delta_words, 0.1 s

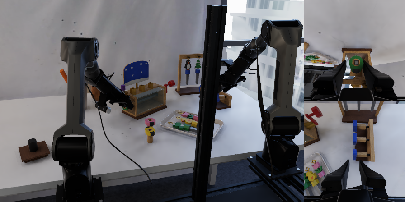R 326 419 1110, -27 85 45, 93 10 36, 26. L -109 464 1031, 52 73 43, -66 2 76, 46. Camera 528, 0 40 92, 100 0 0

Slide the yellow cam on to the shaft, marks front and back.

R right 0 open 1 L left 7 down 2 near 1 ccw 1 open 1
